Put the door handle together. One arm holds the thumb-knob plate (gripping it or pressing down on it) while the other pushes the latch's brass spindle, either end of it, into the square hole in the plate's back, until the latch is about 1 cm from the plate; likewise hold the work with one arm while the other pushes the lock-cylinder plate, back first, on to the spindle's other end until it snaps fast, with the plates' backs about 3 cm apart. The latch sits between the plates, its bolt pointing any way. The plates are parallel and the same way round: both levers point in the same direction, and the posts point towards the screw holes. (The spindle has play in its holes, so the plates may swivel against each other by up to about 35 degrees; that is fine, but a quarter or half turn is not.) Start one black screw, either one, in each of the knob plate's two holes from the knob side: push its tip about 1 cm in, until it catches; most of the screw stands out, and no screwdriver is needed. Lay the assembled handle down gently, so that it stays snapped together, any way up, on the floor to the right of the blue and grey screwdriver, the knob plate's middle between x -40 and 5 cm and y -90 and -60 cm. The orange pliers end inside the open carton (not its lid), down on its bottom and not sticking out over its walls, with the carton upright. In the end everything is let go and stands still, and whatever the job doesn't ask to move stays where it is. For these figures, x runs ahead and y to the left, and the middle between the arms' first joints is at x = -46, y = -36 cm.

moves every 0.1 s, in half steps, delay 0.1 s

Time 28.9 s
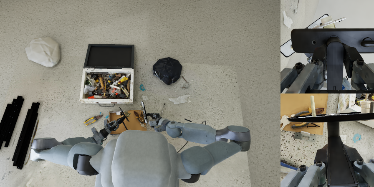C571 R519823316460576551477438575022e627724260 L471810307578498562476407527022e368733248

R479408527543486488490e507536434 L546496498
R477410527543486488490e505562392 L544496498
R474436509530494493490e491570396 L536498498
R462454496518498499490 L530498498
R451476482508498504490 L520498497e505508490
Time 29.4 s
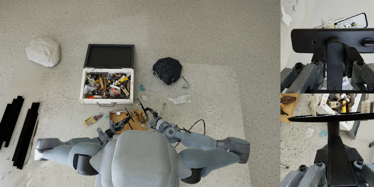C571 R514807321463562569462422550022e626733246 L480810306578498562476407527022e370737248

R451486478e468562454 L514498497e503506488
R463490484e472550457 L508498500
R471488489 L506498500
R484488501 L504498498
R488486505e492510492 L504498498
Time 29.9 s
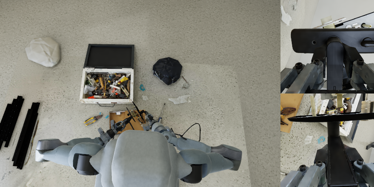C571 R507807316462562569463422550022e621742238 L481810306578498562476407526022e371738247

R492488504e494508492 L504498498
R492486504 L504498498
R492486506 L504500498
R492486506
R492486506
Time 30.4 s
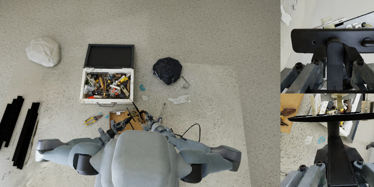C571 R507807316462562569463422550022e621743237 L482810306578497562476407526022e371738247

R492486506
R492486506
R492488504
R496494502
R498496502
